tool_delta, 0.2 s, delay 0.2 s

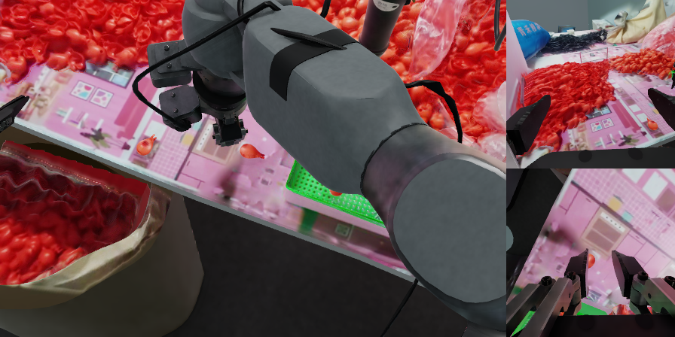R -39 895 396, -3 100 8, -20 -9 98, 28. L -308 780 426, 62 26 74, 77 -3 -64, 100. Camera 959, 0 93 36, 100 0 0

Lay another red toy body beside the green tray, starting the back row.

R479496505508504519501
